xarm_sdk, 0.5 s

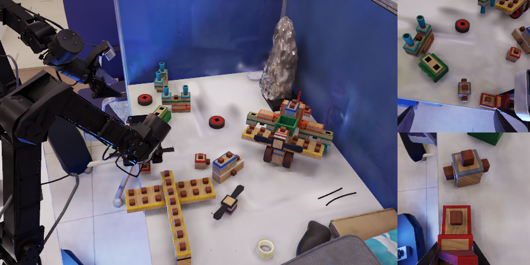R 331 -43 32, 20 68 -71, 96 -28 1, 31. L 300 77 191, 77 -11 -62, -7 -99 8, 76. Camera 161 -819 740, 31 71 -63, 92 -40 0
right.set_servo_cartesian([330.7, -43.5, 31.8, 179.4, -44.8, 74.2])
right.set_gripper_position(299)
left.set_servo_cartesian([299.9, 77.5, 191.3, 172.6, -51.0, 1.7])
left.set_gripper_position(740)

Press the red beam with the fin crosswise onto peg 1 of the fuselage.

right.set_servo_cartesian([331.2, -44.9, 65.2, 179.1, -45.1, 74.2])
right.set_gripper_position(0)
left.set_servo_cartesian([299.8, 77.5, 191.4, 172.5, -51.0, 1.8])
left.set_gripper_position(749)
